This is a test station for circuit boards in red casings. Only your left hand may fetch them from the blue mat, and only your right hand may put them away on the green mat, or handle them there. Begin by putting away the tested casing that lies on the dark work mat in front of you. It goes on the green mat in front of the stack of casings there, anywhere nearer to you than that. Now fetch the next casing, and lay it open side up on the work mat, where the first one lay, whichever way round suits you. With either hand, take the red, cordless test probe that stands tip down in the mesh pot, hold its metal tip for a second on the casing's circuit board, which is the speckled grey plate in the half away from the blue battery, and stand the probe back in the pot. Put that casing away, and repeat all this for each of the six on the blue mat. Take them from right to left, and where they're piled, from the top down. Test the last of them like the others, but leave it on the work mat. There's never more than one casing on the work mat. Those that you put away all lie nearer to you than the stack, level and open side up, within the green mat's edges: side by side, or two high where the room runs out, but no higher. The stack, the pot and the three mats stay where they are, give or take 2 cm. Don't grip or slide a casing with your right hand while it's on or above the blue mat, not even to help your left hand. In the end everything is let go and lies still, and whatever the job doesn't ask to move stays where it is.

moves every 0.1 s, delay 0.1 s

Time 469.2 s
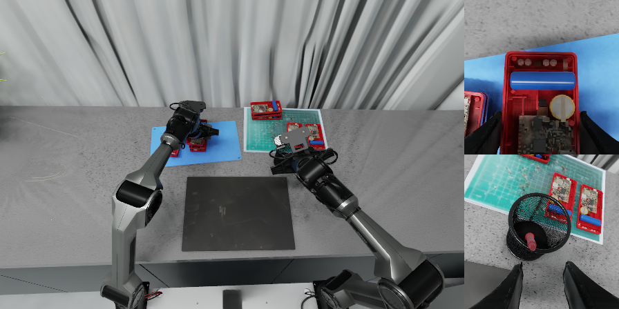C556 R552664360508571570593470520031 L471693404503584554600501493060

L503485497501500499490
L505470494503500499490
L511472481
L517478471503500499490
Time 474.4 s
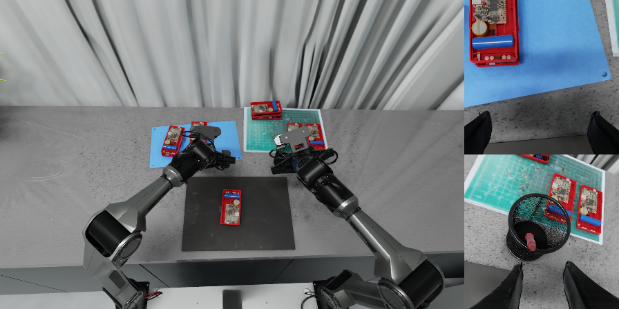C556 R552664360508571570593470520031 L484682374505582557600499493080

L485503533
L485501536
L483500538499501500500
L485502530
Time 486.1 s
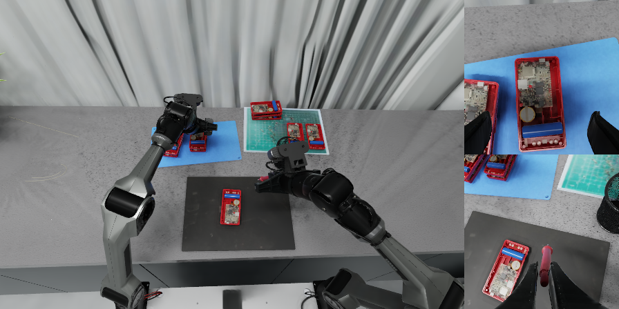C556 R532653338469574560594513532008 L471679399506581558600498492080

R522478528510505498494
R525477534511507497494
R518483529509505497494
R518486531508505497494
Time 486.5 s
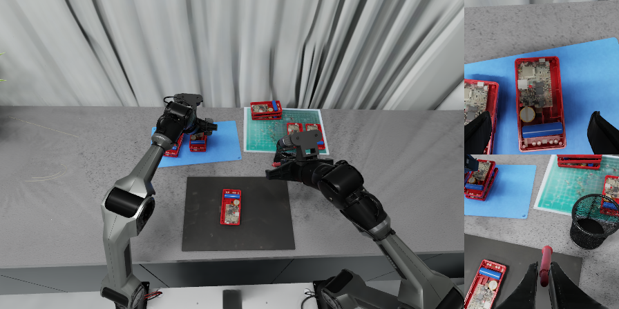C556 R541648347478570568597506526008 L471679399506581558600498492080

R520487534507505497494
R524486538507506497494
R517488529506504498494
R511501525503503498494
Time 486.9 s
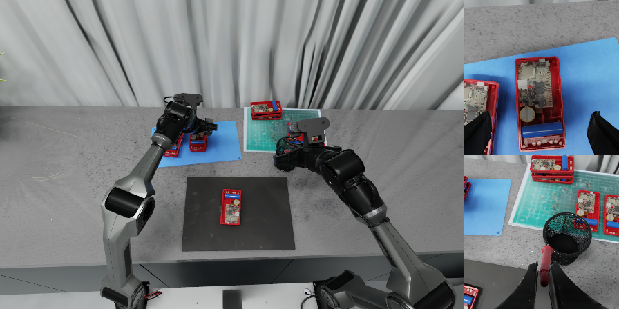C556 R547647356486569571598500520008 L471679399506581558600498492080

R507513525500503498494
R507519526498503498494
R503527523496503498494
R499532520493503497494
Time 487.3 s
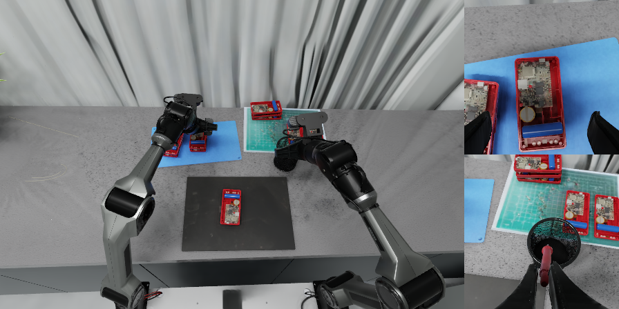C556 R550653363491572569599497516008 L471679399506581558600498492080

R496534517492503498494
R497535514494503499494
R497534511497503500494
R499526508
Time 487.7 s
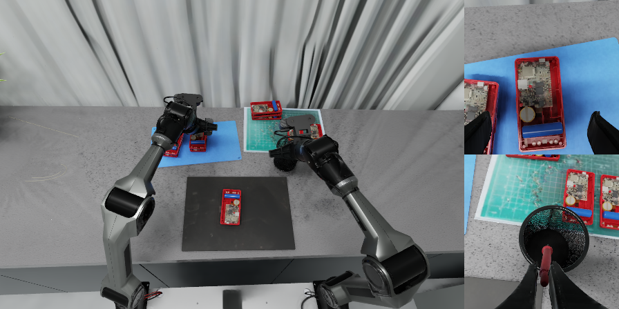C556 R550667368497579561599493513008 L471679399506581558600498492080

R499518506
R499506503502500502526
R500502500501500502526
R501501498500500501518
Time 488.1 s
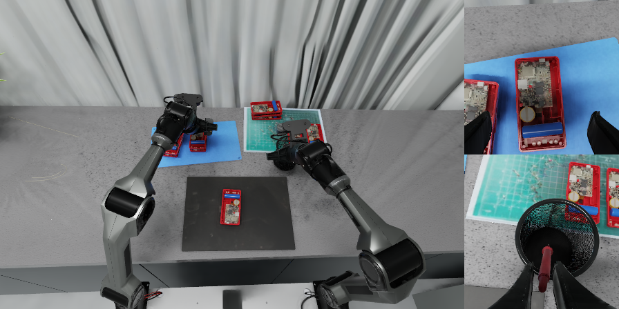C556 R549673370498579561599493512022 L471679399506581558600498492080

R500497499
R500495499
R500495499
R500495499
R500482492502500502500
R500469485502500502500
R490473475500500502500
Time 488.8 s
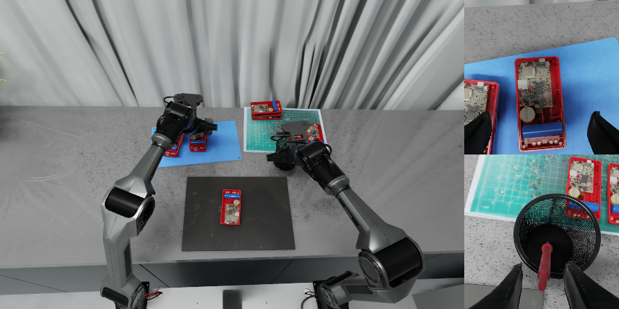C556 R550674369499580560599492512032 L471679399506581558600498492080

R479482469499501502500
R480491474
R479500476497502501540
R479507476495502501540
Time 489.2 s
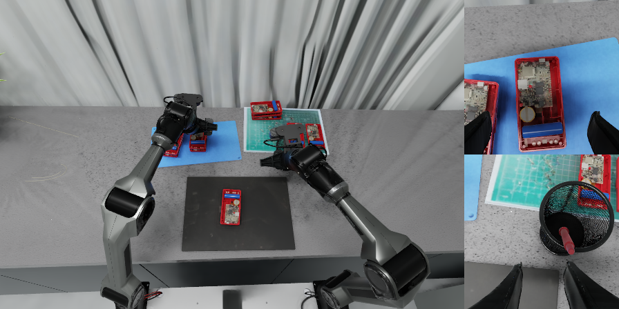C556 R543670362497581559599494513039 L471679399506581558600498492080

R475513472494502500538
R483511479495501500518
R482512480495502500507
R479512478494502500500
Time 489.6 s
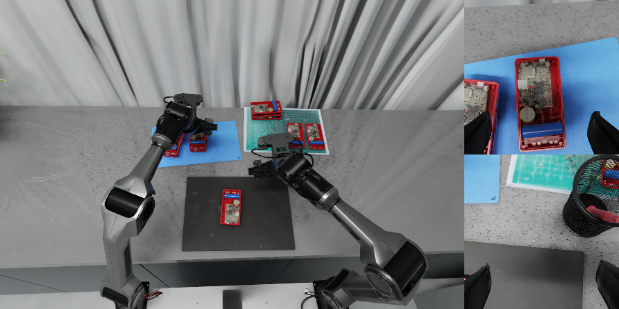C556 R535673355496583556599496513084 L471679399506581558600498492080

R475514475493502500500
R473514473493502500500
R472512473493502501500
R472510474493502501500
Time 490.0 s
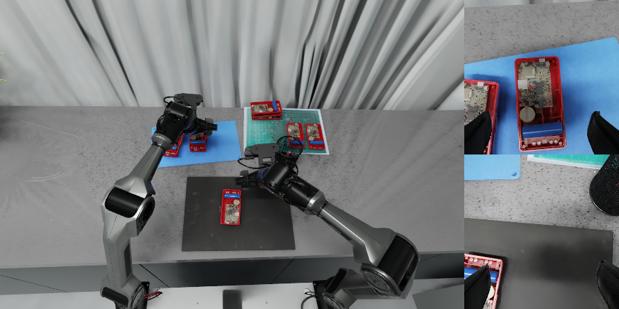C556 R525678347495587550599498513085 L471679399506581558600498492080

R472511474493502501500
R473512473493503501500
R476512474493503501500
R483508479494503501500
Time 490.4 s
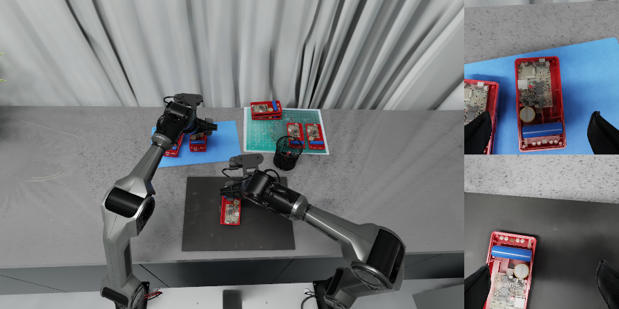C556 R514682340494589544599501513085 L471679399506581558600498492080

R487506482495502500500
R491505485496502500500
R493504486496502500500
R494503488497502500500
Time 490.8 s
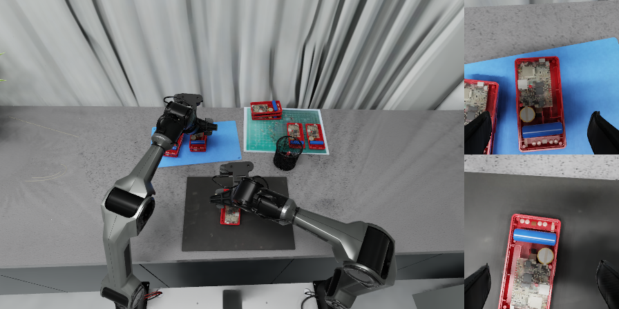C556 R507686335493591540599503511085 L471679399506581558600498492080

R495501490497502500500
R497499492
R498499493
R499500493
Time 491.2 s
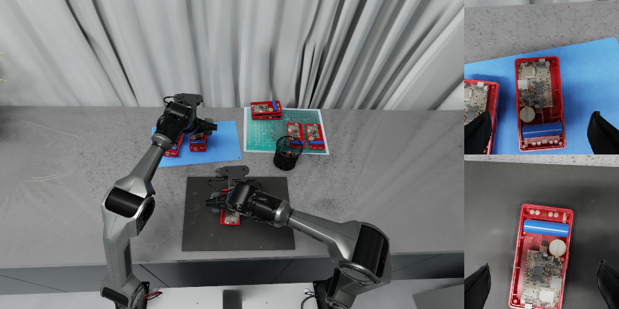C556 R505688333492592539599504511085 L471679399506581558600498492080

R499501493
R499501493498501500500
R501499495
R503497496
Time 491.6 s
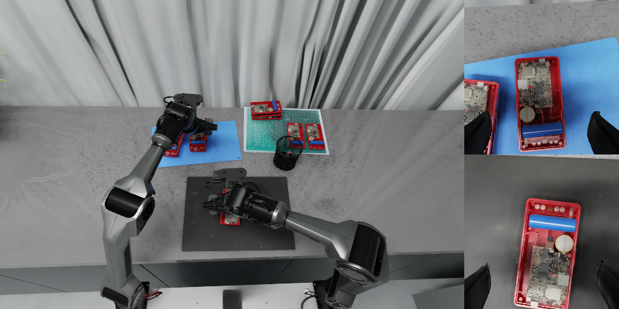C556 R503689332492592538599504511085 L471679399506581558600498492080

R504497496
R504497496
R504496496
R504496496
R504497497
R504497497
R504496496
R504496496
R504496496
R504496497
R504496497
R506498508503504498500 L499508506499498501494
R508499520506508497500 L499515511498496502494
R509504529509512496500 L500528515496494503500
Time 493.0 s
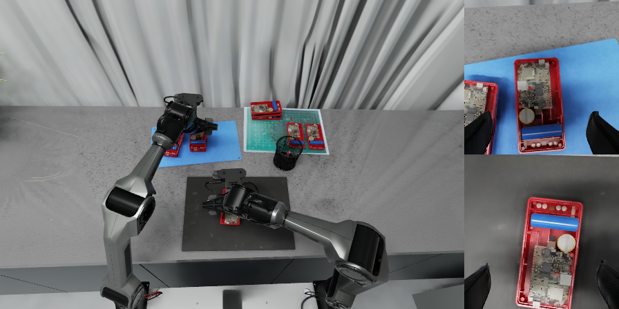C556 R503690332493592539600504509085 L472679400506581558600498493077

R511508534511515495500 L500537516495492504500
R510506527510513496500 L499531511496494504500
R510514518507509497500 L500527504498497503500
R511523511504505497500 L501523500
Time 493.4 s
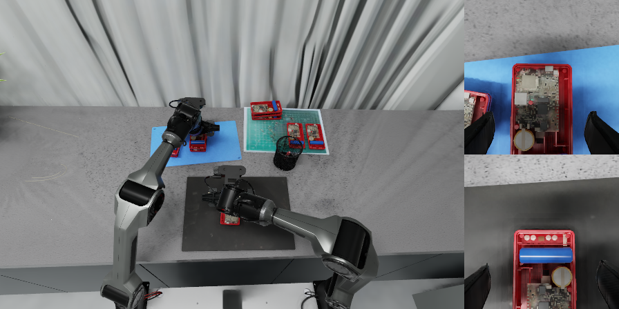C556 R504694340502588547600500497085 L472691405500584554600500500075

R511524506502503497500 L501518499
R512520504501503496500 L501514498
R511508504501502497464 L500506497
R511501504502502497464 L500501497
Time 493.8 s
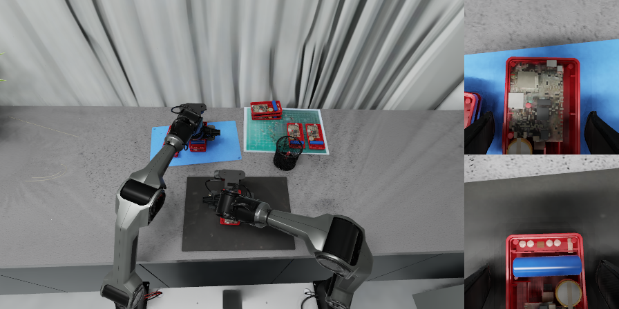C556 R504702341503588548600499495078 L472697405500584554600500501075

R511497504502502497478 L500499497
R512497503501502497490 L500498497
R512497503501502497490 L500498496
R512497503501502497490 L500498496
R511491504502502497490 L500498496
R511485505503501497490 L500498496
R511471505503501499490 L500498497
R510456504503501501490 L500498497
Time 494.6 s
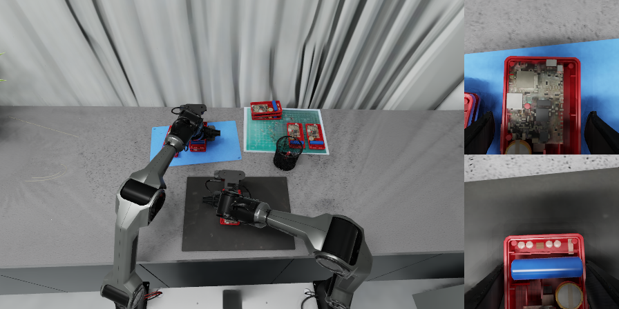C556 R504702342503587549600500495060 L472698405500584554600500501075

R516448510505500502490 L500498496
R521448515505500502490 L500497496
R525454519505500501490 L500498497
R526458523505500501490 L500498497
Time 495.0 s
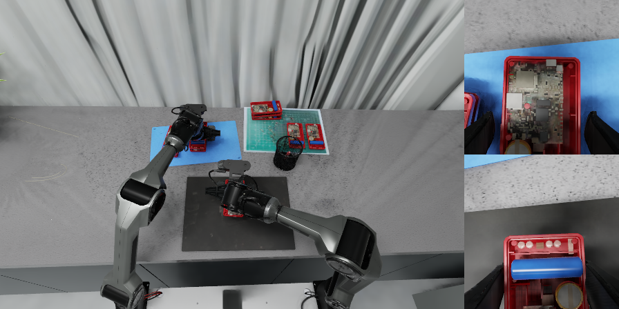C556 R508688346501585552600501495060 L472698405500584554600500501075

R526461526505499502490 L499498496
R526463529505499503490 L499497497
R525465532505498503490 L499498497
R522467534506497504490 L499498497
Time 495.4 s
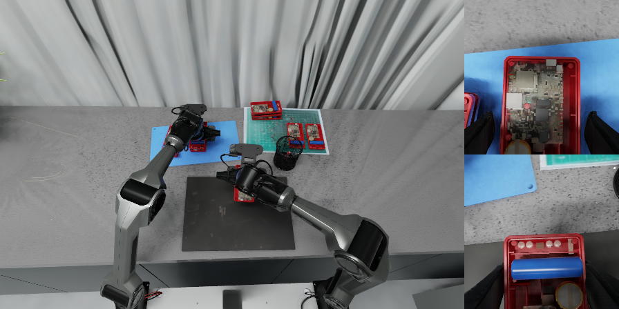C556 R515681354501584554600503495060 L472698405500584554600500501075

R520467535507497504490 L500498496
R512473525507497504490 L499498497
R511474527508497504490 L499498497
R511474531509497505490 L499497496
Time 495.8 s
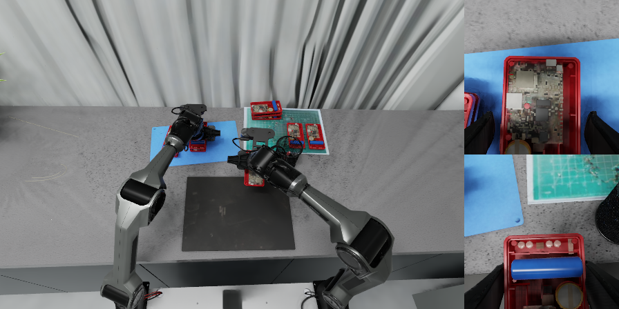C556 R522676364499582557600504496060 L472698405500584554600500501075

R514472539511496505490 L499498496
R514471542513496505490 L499498497
R513472543515496505490 L500498497
R511470543516496505490 L499497497
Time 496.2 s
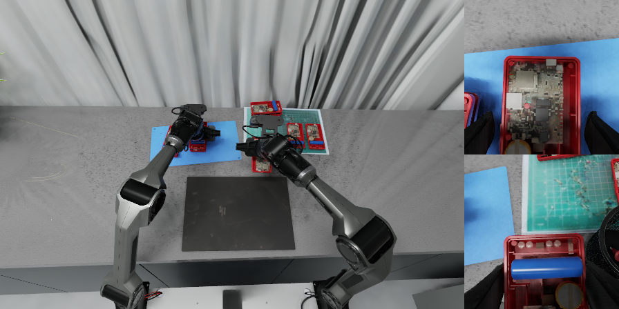C556 R528671376495577564600507499060 L472698405500584554600500501075

R506473531513496505490 L499497497
R506471531512497504490 L499497497
R508469534512498503490 L499497497
R510465540513499502490 L500497497
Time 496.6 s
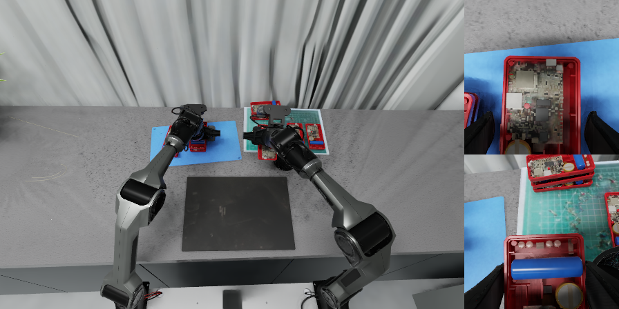C556 R532668385494572569600508501060 L472698405500584554600500501075

R507468531511498503490 L500498497
R508468531509498503490 L500498497
R510467534507498503490 L499498497
R513466538506499502490 L499498497
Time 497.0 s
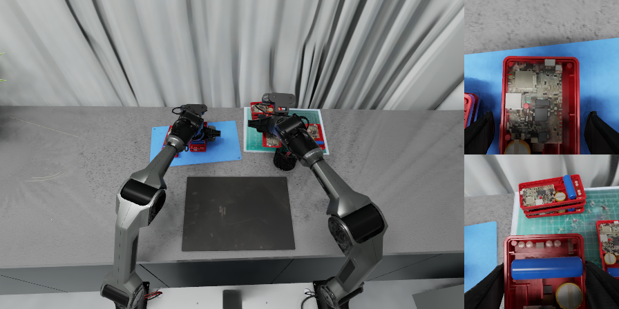C556 R536665396494569573600507501060 L472698405499584555600501500075

R515471539505499502490 L499498497
R514475539505499503490 L499498497
R512476537505498503490 L499498497
R511486533506498503490 L499498497
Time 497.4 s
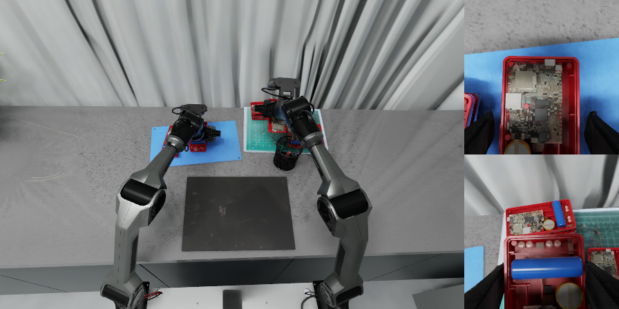C556 R541664409496570571600506500060 L472698405499584555600501500075

R510495528507497504490 L499498497
R508498524508497504490 L499498497
R503502518508498505490 L499498497
R499506511507499504490 L499498498
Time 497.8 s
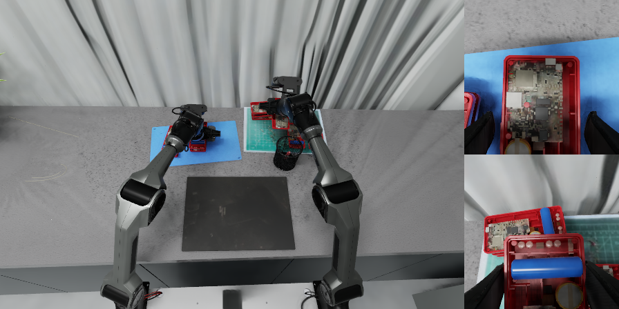C556 R546673418496572569600505501060 L472698405499584555600501500075

R496510506506500504490 L500499498
R495511503502500504490 L500499498
R495512502498501503490 L499498498
R495503502498501502490 L500498498
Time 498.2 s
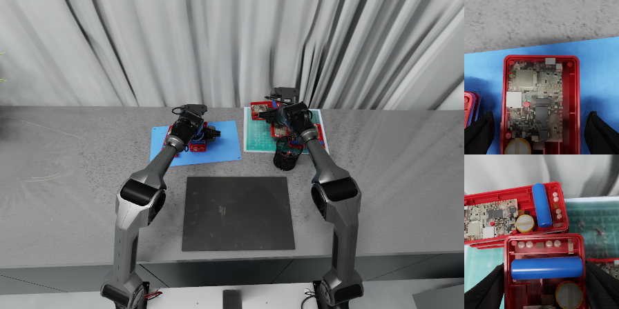C556 R547687419496576565600505500060 L472698405499584555600501500075

R494498500496501502490 L499499498
R492492499494501501490 L499498498
R491487499496501501490 L499498498
R490486498497500502490 L499499498
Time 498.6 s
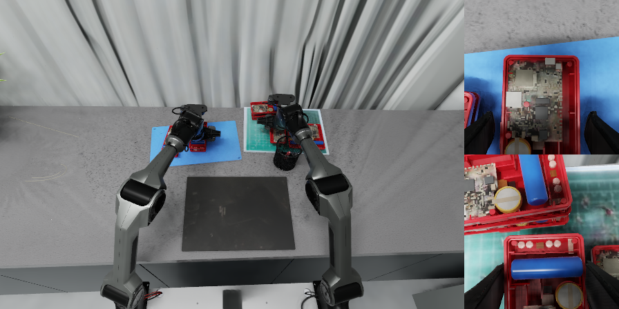C556 R548698418501584554600501497060 L472698405499584555600501500075

R491483497500500503514 L499499498
R492480497502499503513 L499498498
R492473499504499504508 L499498498
R492469499505499504500 L499498498
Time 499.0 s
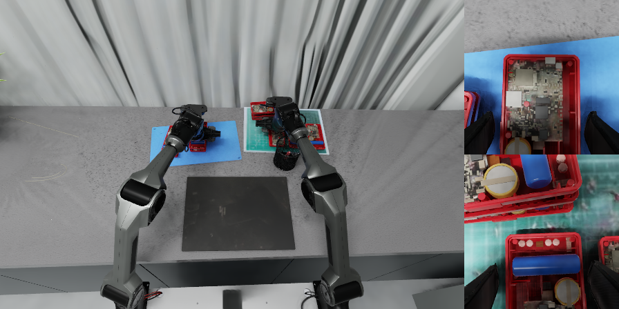C556 R547701417503588548600499496072 L472698405499584555600501500075

R492454499509498505500 L499498498
R491440499514497506500 L500498499
R491434499516497506500 L499498499
R493429493516496504500 L500498499
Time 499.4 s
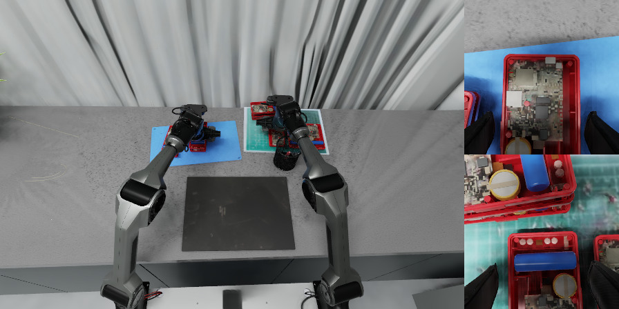C556 R547697416502586551600500497072 L472698405499584555600501500075

R495430486514496501500 L500498499
R496431481512496499500 L500498499
R497435474510497498500 L500498499
R498441466508497497500 L499498499
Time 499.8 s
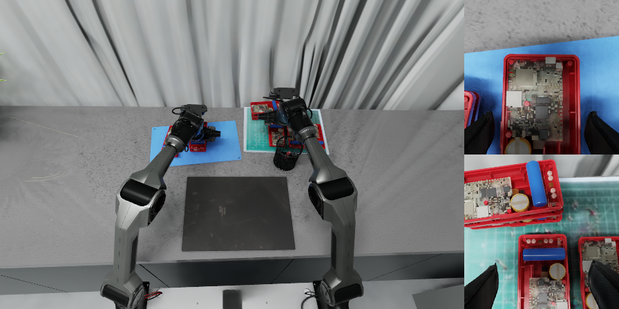C556 R547684413502582558600499499072 L472698405499584555600501500075

R499448462506498497500 L500498499
R498452460507498497460
R497455458509498497460
R498459460510497498474 L500498499
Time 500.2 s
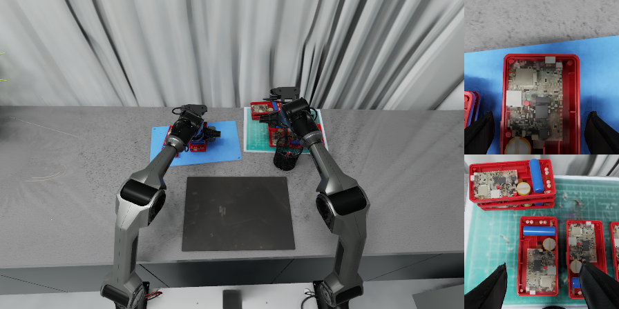C556 R548673401506581559600492501047 L472698405499584555600501500075

R498462461512497498494 L499498499
R498465460513496498500
R498469460512496498500
R498472459512496498500
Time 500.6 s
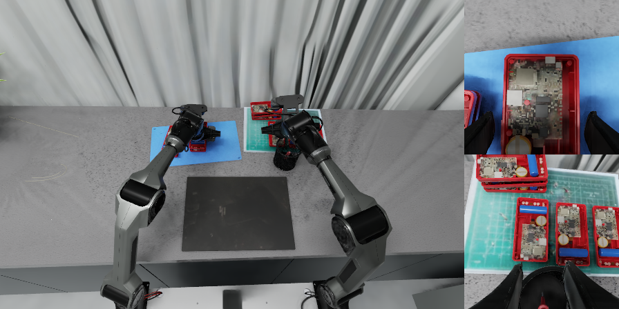C556 R548666386509576565599486503031 L472697405499584555600501500075

R497476460511496498500
R498479462511497498500
R498483474509498499500
R499487479507498499500
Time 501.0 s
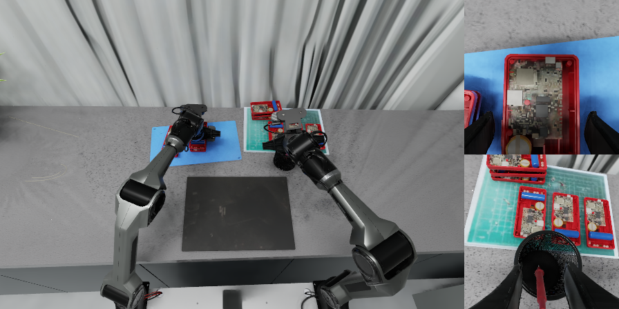C556 R548662374509571570598482505031 L472697405499584555600501500075

R499491482506498499500
R499493482506498498500
R500493485505499499500
R500493488505499499500
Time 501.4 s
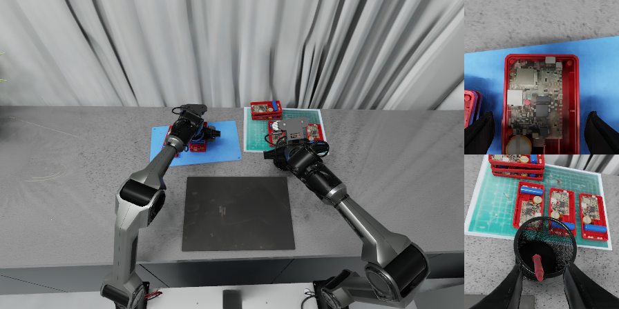C556 R548661367510569572598480505031 L472697405499584555600501500075

R500494490504499499500
R501494494503499499500
R501497496503499499500
R501500496503499499500
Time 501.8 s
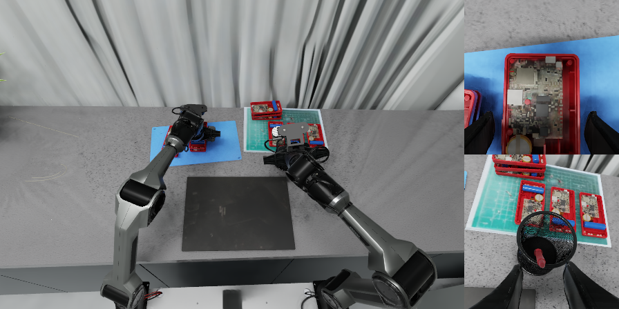C556 R548661364510567574598480506031 L472697405499584555600501500075

R500502496503499498500
R498500498504498499500
R498497500504498500500
R498495501504498500500
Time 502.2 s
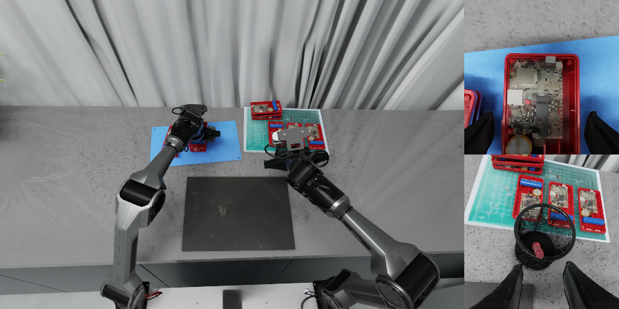C556 R549663362511567574597478506031 L472697405499584555600501500075

R498494502503499500500
R499494502
R499494502
R499494502
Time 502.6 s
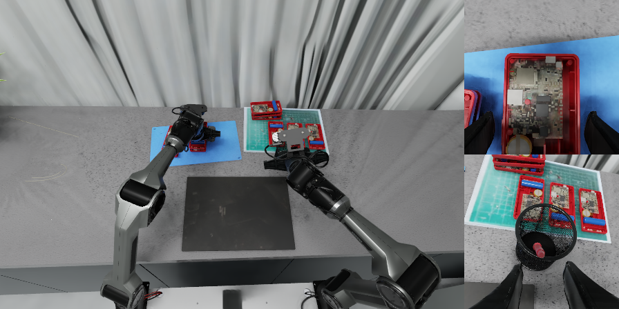C556 R549663362510566574598479506031 L472697405499584555600501500075

R498494502
R498494502
R499494502
R499495502
R499495502
R499495502
R499495502
R498495502 L500500500500500500474
R499495501 L500500500500500500474
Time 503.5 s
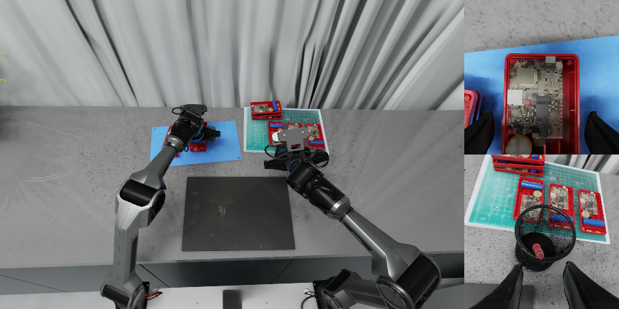C556 R549663362510566575597478506031 L472697405499584555600501500063

R499496501 L500500500500500500485
R499497501 L500500500500500500490
R499497501 L500500500500500500490
R499497501 L500500500500500500490
R499497501 L502485497501500499490
R499497501 L504470494502501499490
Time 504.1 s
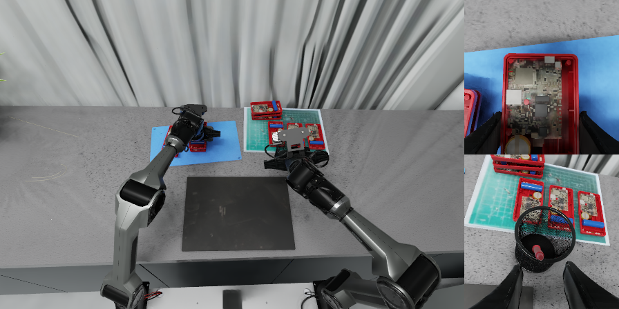C556 R549663362510565575597478506031 L472697404499584554600502500060

R499497500 L510472482
R500498500 L518477471502502500490
R500498500 L522487465500502500490
L523497463
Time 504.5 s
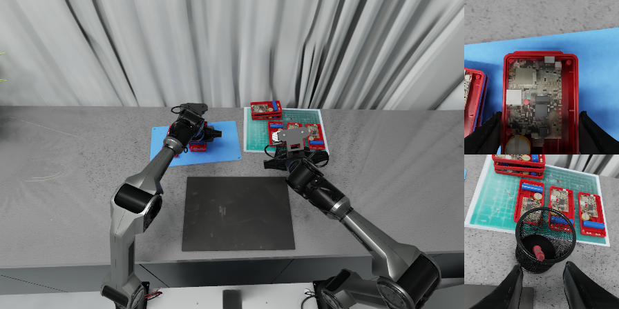C556 R548662362510565575597478506031 L475690396499584554600502500060

L522501462499501500490
L521502462499501500490
L516501476
L516502476500501500490
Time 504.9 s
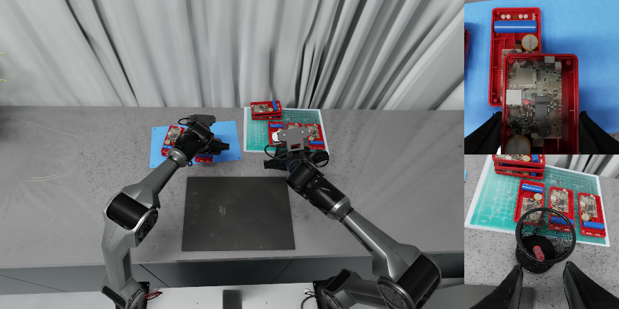C556 R548662362510565575597478506031 L480690384499585552600502499060

L517504472499501500490
L519507465498501501490
L516506474
L514507473498501502490
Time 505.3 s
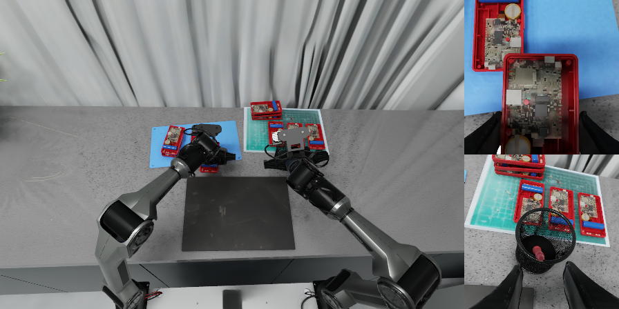C556 R548662362510565575597478506031 L486689374500586552600502498060

L513509470498501502490
L515511463497501503490
L511511472497500503490
L511511471497500504490
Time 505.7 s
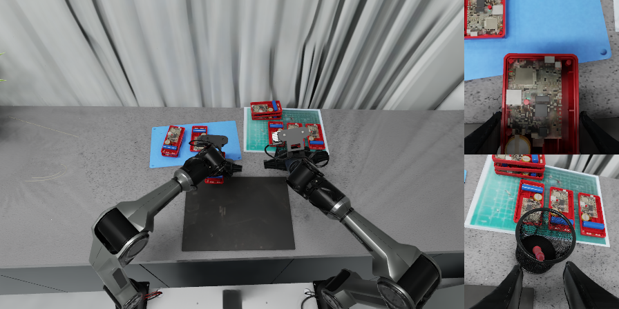C556 R548662362510565575597478506031 L491690364500586551600501497060

L511513468497500504490
L513514461497500505490
L509513472497500504490
L509515472497500505490
